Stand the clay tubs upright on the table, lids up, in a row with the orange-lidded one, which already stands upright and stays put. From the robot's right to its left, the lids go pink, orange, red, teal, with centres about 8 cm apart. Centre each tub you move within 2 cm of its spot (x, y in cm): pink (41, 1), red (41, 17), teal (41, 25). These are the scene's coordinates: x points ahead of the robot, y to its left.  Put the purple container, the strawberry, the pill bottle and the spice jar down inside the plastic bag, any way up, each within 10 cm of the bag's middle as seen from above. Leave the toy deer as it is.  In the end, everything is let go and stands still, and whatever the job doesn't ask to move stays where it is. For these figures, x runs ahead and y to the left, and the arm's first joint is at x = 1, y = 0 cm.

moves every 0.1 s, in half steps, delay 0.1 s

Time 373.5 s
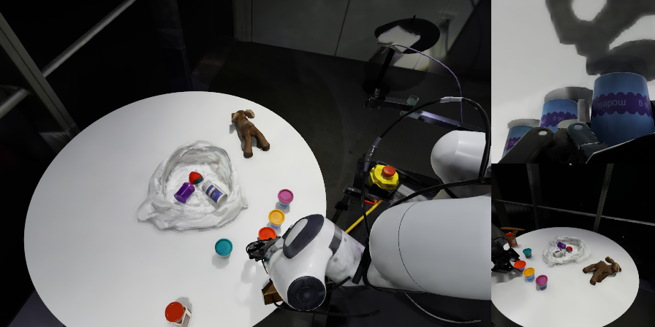C553 R517706335486579560402500478046e588560282

R502496496498500500522
R502496496498500500515
R503488488498500500505
R505478482
R499450466
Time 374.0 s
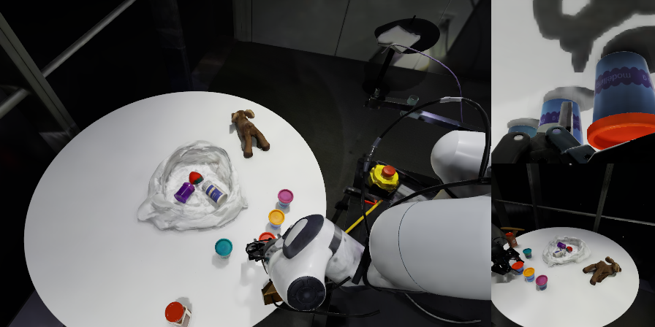C553 R517706335486579560402500478068e588559283

R492422451
R470406449478492494500
R452400456461486491500
R442410475447482486500
R441418491443482483500
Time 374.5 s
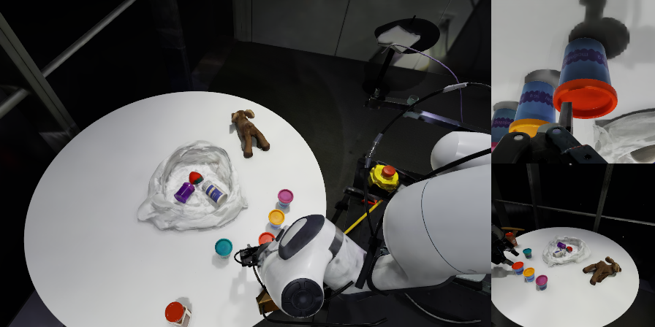C553 R511695327486583554404501473068e591551291

R440432495443482485512
R441442489445482485512
R439450485449480486509
R437458483451480486500
R433470486457480484500
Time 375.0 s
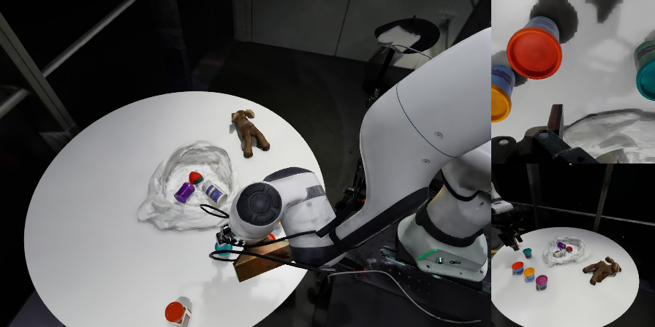C553 R499684327492597521407501463080e589541315

R429480490461480483500
R440512495473486488500
R448544498485492491500
R468566499497496494500
R484574499
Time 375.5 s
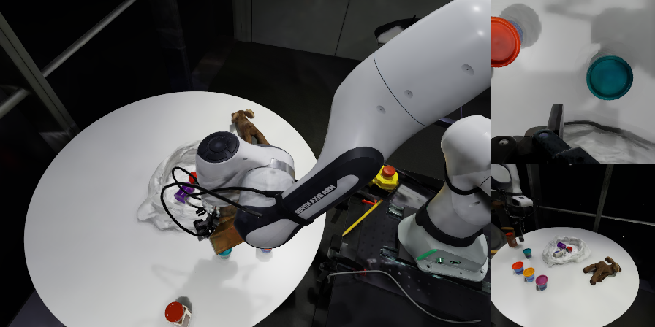C553 R488679326498600498411498454080e584543322

R492558499
R492540503
R491524507
R491516509
R493516509
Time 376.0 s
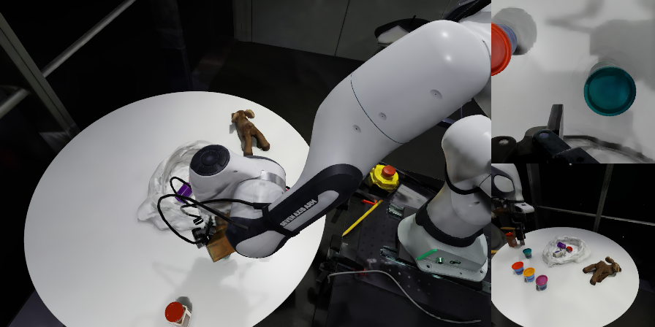C553 R487686325501600499412501453080e579546320

R493516509
R495516510
R495518508
R495518508
R495518508
R495518508
R495518508
R495516508
R496514506
R496508504
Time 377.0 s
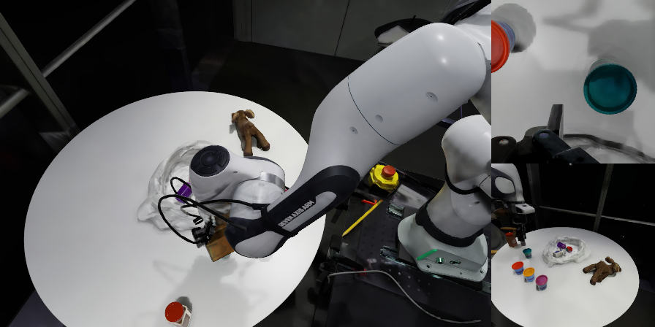C553 R487687325501600499412500453080e578547320

R496502502
R496500502
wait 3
R498512502
R498524502
R496548500
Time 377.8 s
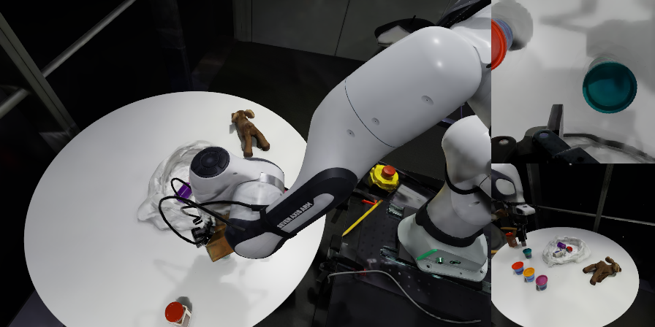C553 R486688326500600500411500453080e577548320

R494568499
R494576499
R494576501
R494564501
R494552501
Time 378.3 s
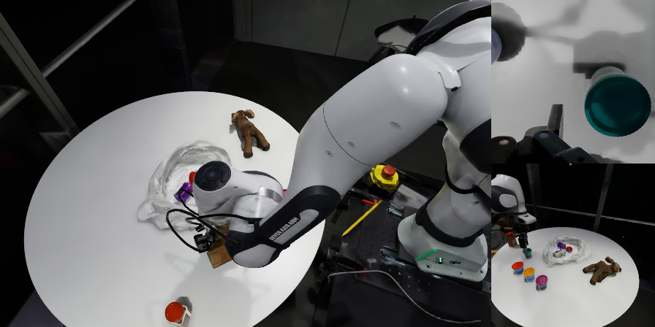C553 R486699326500600500411500455080e571553319

R492532499
R492516499
R494506498
R496502498
hold
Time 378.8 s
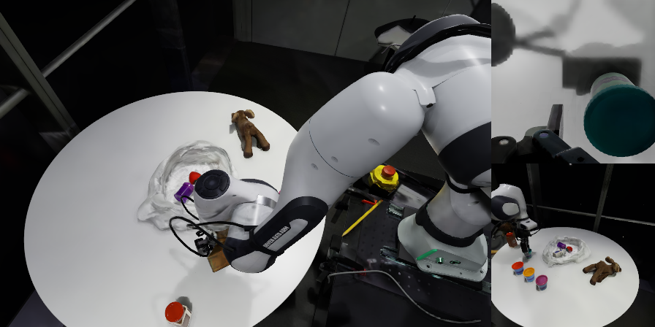C553 R486705326501600500411501455080e568557318

hold
R498502500500496502460
R498504500500496502460
R500504500500498500460
R502502498498498500460
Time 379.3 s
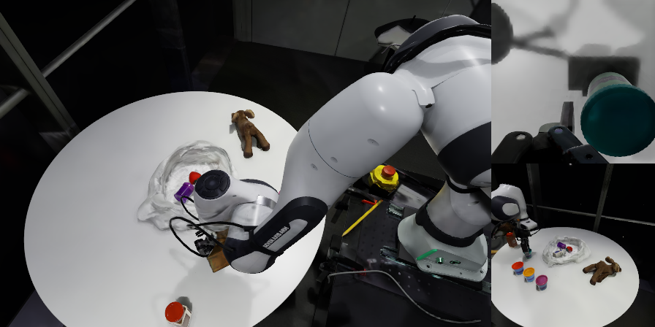C553 R485705326500600500411500455061e567557318

R502502498498498500460
R502500498500498500460
R502500498500498500460
R502500498500498500460
R502488498
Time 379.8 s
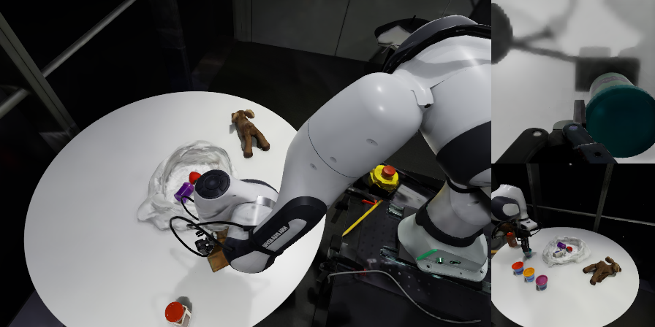C553 R485705326500600500411500455051e568557318

R502474498
R519446490500502500490
R538420481500506500490
R573414466500514498490
R608418455500518496490
R631440451501520494490
R639460451502520494490
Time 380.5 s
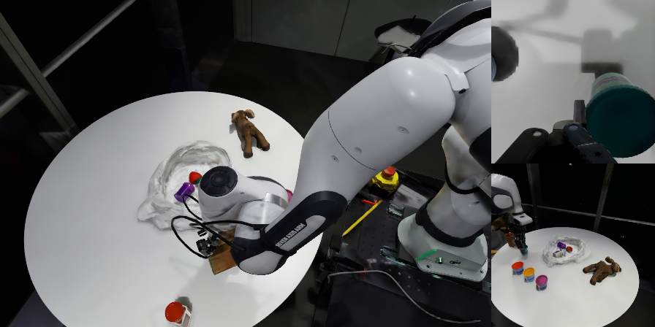C553 R489697321498600499408498460051e574551317

R626484462502518496490
R609504471504516498490
R582520485504510500490
R559532493504506500490
R536530499
